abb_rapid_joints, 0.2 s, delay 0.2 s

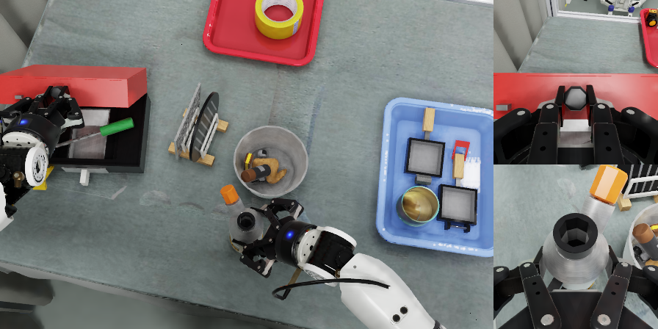R joints -28 -27 58 -99 51 -18 40, 332 -4 115, 21 70 -69, 96 -29 -1, 65. L joints -19 52 -31 -108 -36 43 -35, 473 366 231, 83 15 -54, 18 -98 0, 24. Camera 156 -42 1052, 30 6 -95, 21 -98 0
T_ROB_R: MoveAbsJ [-27.8,-26.7,58.2,-98.9,51.1,-18.2,40.0], vmax, fine, tool0;
T_ROB_R: g_MoveTo 64.6;
T_ROB_L: MoveAbsJ [-19.2,51.8,-31.2,-108.0,-36.2,43.3,-35.3], vmax, fine, tool0;
T_ROB_L: g_MoveTo 23.6;

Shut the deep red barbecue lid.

T_ROB_R: g_MoveTo 23.8;
T_ROB_L: MoveAbsJ [3.7,45.7,-24.6,-110.7,-43.2,40.8,-13.0], vmax, fine, tool0;
T_ROB_L: g_MoveTo 18.5;
